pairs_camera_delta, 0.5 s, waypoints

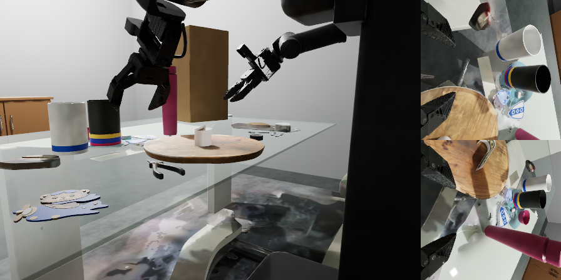R 59 -146 1147, -72 69 -2, -24 -22 95, 87. L -203 -66 749, -42 70 58, 76 -8 65, 88. Camera 193, 0 -98 -18

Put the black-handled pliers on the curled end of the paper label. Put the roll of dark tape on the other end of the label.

R: position x=+101 y=+72 z=-43 rotation rx=+1.4 ry=-32.9 rz=-12.9 grip=-6 | L: position x=+77 y=+73 z=-73 rotation rx=-23.6 ry=+9.0 rz=-18.6 grip=-6
